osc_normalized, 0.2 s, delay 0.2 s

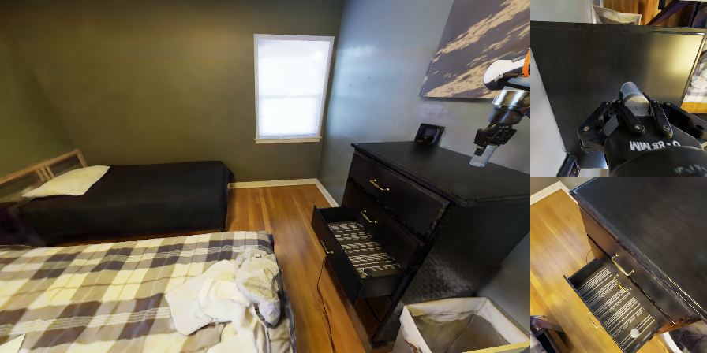R 510 -348 102, 0 1 -100, -3 100 1, 44. Camera -54 572 333, 88 -10 -46, -11 -99 0

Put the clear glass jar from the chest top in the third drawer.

[0.002, 0.062, 0.001, 0.000, 0.000, 0.000, 0.90]
